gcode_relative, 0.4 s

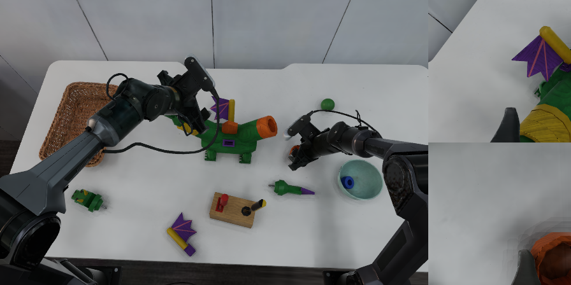R 368 -232 34, 25 24 -94, 69 -72 0, 46. L 399 59 261, 51 -35 -79, -77 -59 -24, 70. Camera -3 -1 855, 44 3 -90, 1 -100 -3

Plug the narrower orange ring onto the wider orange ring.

T1 G91 G1 X-2.2 Y2.0 Z54.9 A7.4 B1.5 C-4.9 S0.1
T2 G91 G1 X0.0 Y0.0 Z0.0 A0.0 B0.0 C0.0 S70.5
